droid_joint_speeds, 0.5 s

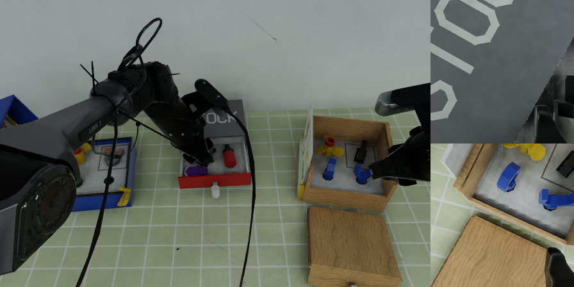R joints 15 85 -56 1 37 0, 351 -210 151, 45 11 -88, 23 -97 0, 20. L joints -19 130 -106 -17 54 48, 475 83 53, 18 -29 -94, -85 -52 0, 33. Camera 24 42 581, 67 2 -74, -1 -100 -4

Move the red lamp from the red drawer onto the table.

[0.43, 0.42, -0.63, -0.22, 0.09, 0.60, 0.75, 0.05, -0.22, 0.15, 0.05, 0.06, -0.12, 0.69]
